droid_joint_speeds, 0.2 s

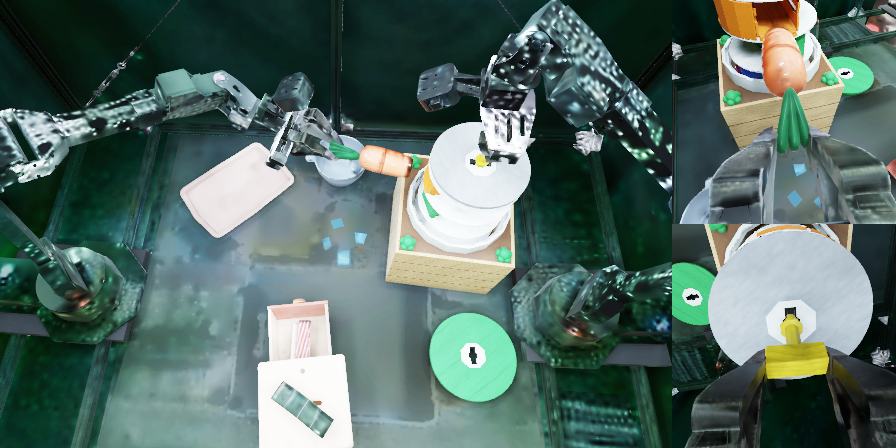R joints -34 -9 -16 1 114 -26, 154 -231 373, 0 -1 -100, 99 -11 0, 42. L joints 41 8 10 104 -52 -83, 200 -5 266, -24 -89 -39, -97 26 0, 19. Camera -232 -27 927, 41 2 -91, 5 -100 1

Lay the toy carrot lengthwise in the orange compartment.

[-0.01, 0.01, -0.01, 0.00, 0.01, 0.49, 1.00, 0.00, 0.00, 0.01, -0.01, 0.00, 0.01, 1.00]
